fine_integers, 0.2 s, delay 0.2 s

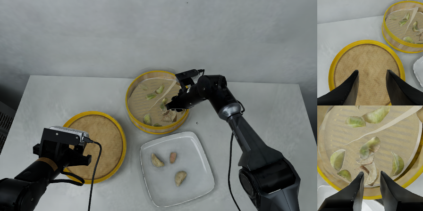R 471 -55 104, 16 37 -92, 47 -85 -26, 24. L 302 238 213, 67 -11 -73, -19 -98 -3, 39. Camera 149 0 777, 43 1 -90, 2 -100 -1
47116,-5458,10351,-27163,-6358,-3430,2424,30201,23815,21344,28676,-2893,11344,3873

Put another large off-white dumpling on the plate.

46977,-4827,10063,-27119,-6353,-3305,2378,30201,23815,21344,28679,-2941,11355,3892
